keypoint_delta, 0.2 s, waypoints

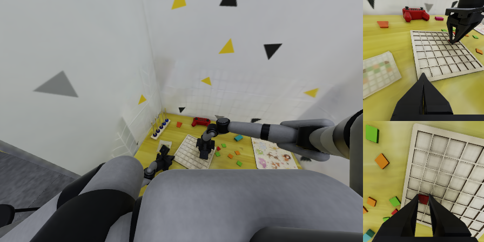R 145 601 297, 6 97 -24, -96 12 26, 23. L -51 605 272, 65 49 59, 72 -15 -68, 0. Base. Camera 626, 0 72 69, 100 0 0

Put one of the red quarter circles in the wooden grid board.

R499500503496501501505500498 L500500499498504500498504500 B500500500
